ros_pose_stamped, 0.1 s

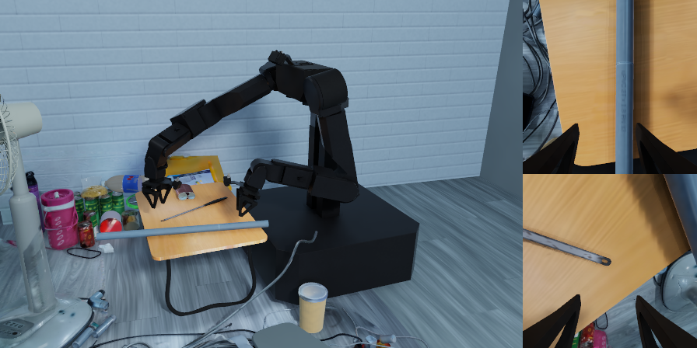R 661 -80 74, 3 5 -100, 71 70 6, 55. L 394 119 87, 41 -4 -91, -16 -99 -3, 55. Base. Camera 845 1595 790, -32 -88 -34, -94 34 0
right_pose: {position: {x: 0.6605, y: -0.0796, z: 0.0736}, orientation: {x: 0.384, y: 0.923, z: 0.028, w: 0.005}}
right_gripper: {position: 0.0548}
left_pose: {position: {x: 0.3941, y: 0.1186, z: 0.0867}, orientation: {x: 0.974, y: -0.082, z: 0.213, w: 0.004}}
left_gripper: {position: 0.0550}
base: {forward: 0.0000, left: 0.0000, turn_left: 0.000}

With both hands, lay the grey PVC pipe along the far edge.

right_pose: {position: {x: 0.6496, y: -0.0563, z: 0.0756}, orientation: {x: 0.341, y: 0.939, z: 0.039, w: 0.008}}
right_gripper: {position: 0.0560}
left_pose: {position: {x: 0.3838, y: 0.1164, z: 0.0812}, orientation: {x: 0.976, y: -0.085, z: 0.201, w: 0.001}}
left_gripper: {position: 0.0551}
base: {forward: -0.0001, left: 0.0000, turn_left: 0.000}
